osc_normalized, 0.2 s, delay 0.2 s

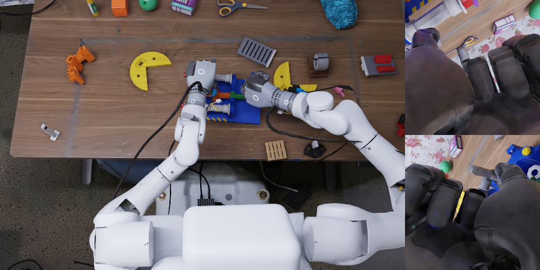R 513 -135 142, 83 -11 -55, -21 -97 -12, 12, tips -53 -158 226, -52 -176 226, -25 -142 130, -7 -151 124, 12 -154 121. L 553 6 128, 42 -7 -90, 90 17 41, 34, tips -55 143 227, -55 187 228, -20 146 129, -1 148 123, 18 153 118. Camera -14 54 1279, 29 -1 -96, -2 -100 0

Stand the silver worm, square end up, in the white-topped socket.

[0.038, -0.006, -0.002, -0.061, -0.036, 0.058, 1.00, 0.000, 0.000, 0.000, 0.000, 0.000, 0.000, 0.000, 0.000, 0.000, 0.000, 0.000, 0.000, 0.000, 0.000, 0.000, 0.000, 0.000, 0.000, 0.000, 0.000, 0.000, 0.22, 0.000, 0.000, 0.000, 0.000, 0.000, 0.000, 0.000, 0.000, 0.000, 0.000, 0.000, 0.000, 0.000, 0.000, 0.000]
